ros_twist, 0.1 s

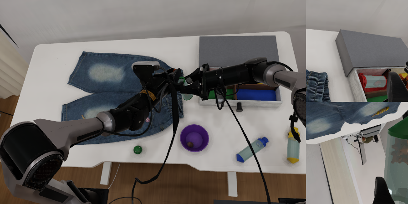R 365 11 187, -1 94 -35, -96 9 28, 35. L 384 41 241, 80 -49 -35, -31 -84 44, 19. Camera 1 1 856, 41 15 -90, 5 -99 -14

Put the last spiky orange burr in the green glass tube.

right_twist: {linear: {x: 0.000, y: 0.000, z: 0.000}, angular: {x: 0.00, y: 0.00, z: 0.00}}
right_gripper: {position: 0.000}
left_twist: {linear: {x: -0.003, y: -0.006, z: 0.000}, angular: {x: 0.00, y: 0.00, z: 0.00}}
left_gripper: {position: 0.015}
